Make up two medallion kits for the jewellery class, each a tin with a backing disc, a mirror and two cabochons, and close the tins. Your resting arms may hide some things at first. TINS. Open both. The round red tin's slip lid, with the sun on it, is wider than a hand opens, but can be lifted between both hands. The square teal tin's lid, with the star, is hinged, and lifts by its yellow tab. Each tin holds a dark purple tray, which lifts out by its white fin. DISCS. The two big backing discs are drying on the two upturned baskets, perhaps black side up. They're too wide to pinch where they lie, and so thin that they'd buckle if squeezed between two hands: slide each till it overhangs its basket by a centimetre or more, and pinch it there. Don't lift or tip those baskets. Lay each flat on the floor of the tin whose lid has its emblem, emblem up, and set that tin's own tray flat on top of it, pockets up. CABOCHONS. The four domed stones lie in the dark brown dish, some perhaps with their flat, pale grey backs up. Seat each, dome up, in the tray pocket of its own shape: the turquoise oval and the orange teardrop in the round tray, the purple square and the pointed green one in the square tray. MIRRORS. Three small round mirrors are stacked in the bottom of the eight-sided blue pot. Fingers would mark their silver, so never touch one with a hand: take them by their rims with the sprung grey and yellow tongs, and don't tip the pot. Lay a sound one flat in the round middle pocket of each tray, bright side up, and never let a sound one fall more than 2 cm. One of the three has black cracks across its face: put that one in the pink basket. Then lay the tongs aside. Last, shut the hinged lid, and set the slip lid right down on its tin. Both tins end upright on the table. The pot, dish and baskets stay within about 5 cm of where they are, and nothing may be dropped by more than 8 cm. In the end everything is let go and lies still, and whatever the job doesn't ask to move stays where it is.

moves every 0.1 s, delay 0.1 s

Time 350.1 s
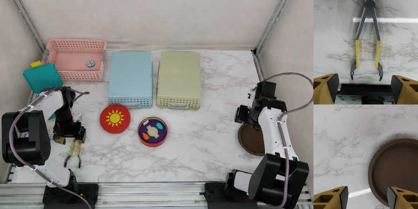C559 R593709359511594533596498473046 L419731337503595468600496497059

L500501497
hold
hold
hold
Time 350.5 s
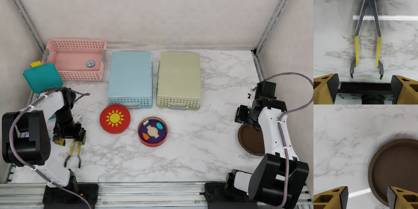C559 R593709359511594533596498473046 L419731335503594466600496497059

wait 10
L500503504
L500507506
L500513505500500499500
L500519505498500499500
L501525499493500499500
L501529495488500499500
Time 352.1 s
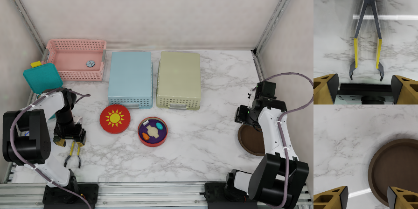C559 R593709359511594533596498473046 L419733335503593464600496497059

L501525494489500499500
L501521495491500499500
L501513499495500499500
L501510500
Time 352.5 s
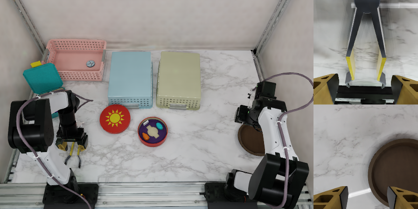C559 R593709359511594533596498473046 L419739332504589454600495498059

L501507502
L501506502
L501506502
L501506502
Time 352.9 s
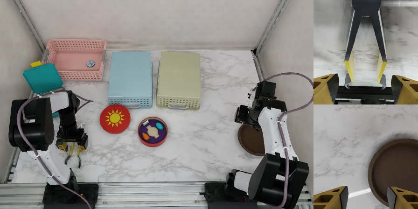C559 R593709359511594533596498473046 L419740331504588453600494498059

L501506502
L500503503
L500501503
L500500502
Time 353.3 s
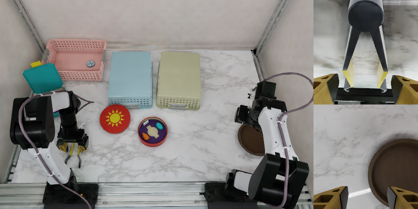C559 R593709359511594533596498473046 L419741331504588452600494498059

hold
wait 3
L500500502501500500470
L500500501501500500470
L500500501501500500483
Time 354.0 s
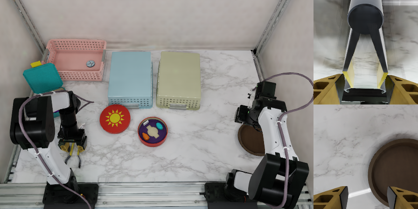C559 R593709359511594533596498473046 L419741332504588452600494498038

hold
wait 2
L500494501504500500500
L500488501508500500500
L500476500516500501500
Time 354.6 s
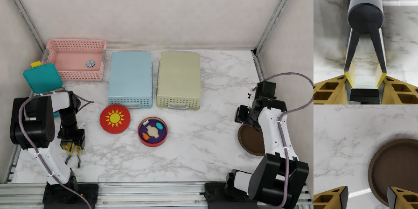C559 R593709359511594533596498473046 L419741332504588453600494498030

L500466496521499502500
L499458479521493503500
L497456464518488504500
L496455448515483504500
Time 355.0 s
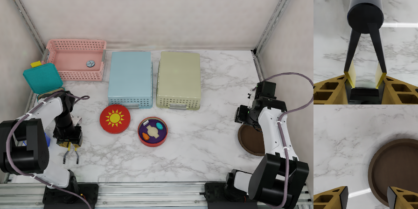C559 R593709359511594533596498473046 L419730334502597477600497498030

L496455440513480504500
L495455445517479505500
L495456452521479505500
L490458467525482505500
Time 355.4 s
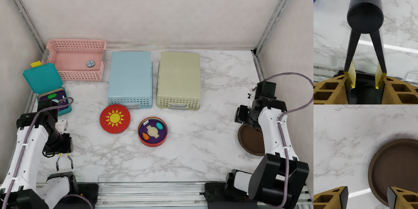C559 R593709359511594533596498473046 L417714323499600506599500514030

L485458483529486506500
L475460508533488509500
L469464527535492511500
L463472536533492513500
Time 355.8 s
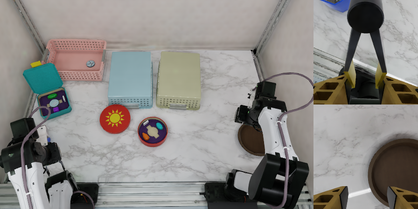C559 R593709359511594533596498473046 L410701317487594533593500536030

L456474544533492515500
L458479545530493516500
L460482544527494516500
L462480543526495516500
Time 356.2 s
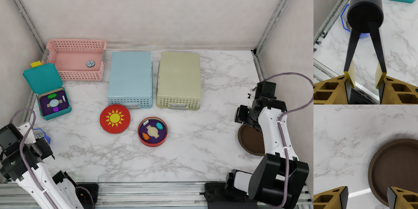C559 R593709359511594533596498473046 L398698324473583549588500548030

L463478542527494516500
L464476540526494516500
L465475539526494516500
L465473537526493516500
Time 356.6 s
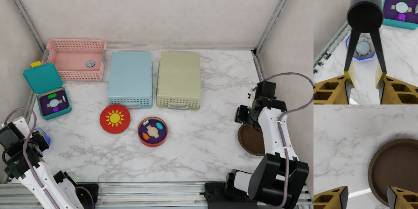C559 R593709359511594533596498473046 L390698333464573558585501552030

L465473536525493516500
L467473533524493516500
L467474531522492516500
L471481528519493514500
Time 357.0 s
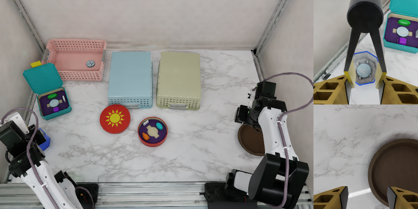C559 R593709359511594533596498473046 L383698340455560566583501555030

L473486525517493512500
L481492517513495508500
L488493511510496506500
L492487508510497506500
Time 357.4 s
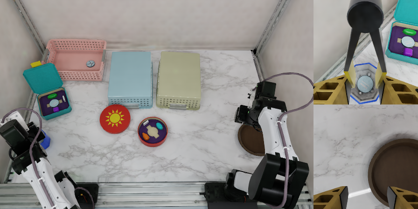C559 R593709359511594533596498473046 L379701345451556567581501558030

L492484507510497506500
L492483507510497506500
L492482508510498506500
L492482507510498506500
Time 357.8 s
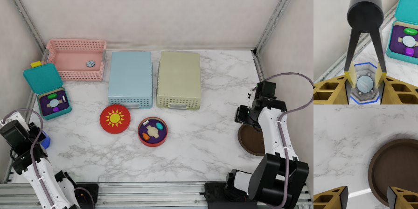C559 R593709359511594533596498473046 L379702345451556567581501558030

L492482507509498506500
L493483507509498505500
L494484506507498505500
L495487505506499504500
